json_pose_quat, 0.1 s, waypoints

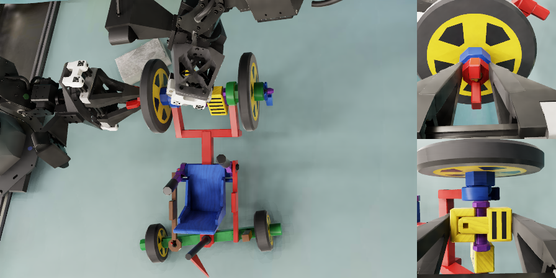R 52 13 174, -7 49 -87, 100 3 -7, 50. L 48 108 144, 4 -100 -5, -11 5 -99, 21. Camera -244 -205 707, 34 29 -89, 10 -96 -27
{"right": {"position": [0.052, 0.013, 0.174], "rotation": [0.204, -0.681, -0.687, -0.152], "gripper": 0.050}, "left": {"position": [0.048, 0.108, 0.144], "rotation": [0.026, 0.054, -0.722, 0.689], "gripper": 0.021}}

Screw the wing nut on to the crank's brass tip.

{"right": {"rotation": [0.207, -0.684, -0.683, -0.154], "gripper": 0.039}, "left": {"position": [0.049, 0.108, 0.146], "rotation": [-0.074, -0.060, -0.721, 0.686], "gripper": 0.009}}
